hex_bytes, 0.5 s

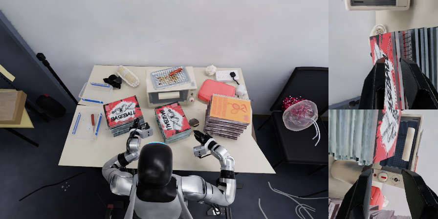R 150 890 385, -61 35 71, -23 -94 27, 31. L -158 886 462, 3 37 93, -1 93 -37, 17. Camera 1037, -1 86 52, 100 2 0

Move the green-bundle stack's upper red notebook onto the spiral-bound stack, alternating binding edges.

8008008008008008009BD7F7830754893936876C7E
